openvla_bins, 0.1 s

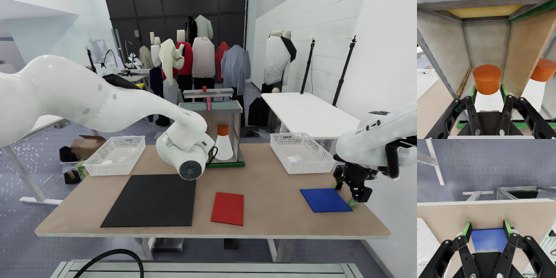R 532 226 686, 4 88 47, 1 47 -88, 75. L -57 9 858, -1 -26 96, 100 -4 0, 61. Camera 547, -4 -88 -47

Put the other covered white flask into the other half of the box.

128 128 128 128 128 128 237 128 128 128 129 128 128 232
